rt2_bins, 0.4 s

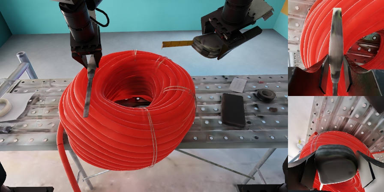R 362 -216 268, 39 -14 -91, -86 -40 -31, 75. L 346 159 228, 46 8 -88, 16 -99 0, 28. Camera -146 -11 528, 74 2 -67, 0 -100 -2

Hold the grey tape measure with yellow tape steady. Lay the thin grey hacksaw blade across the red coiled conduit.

0 128 128 129 128 128 128 94 128 128 128 128 128 128 255
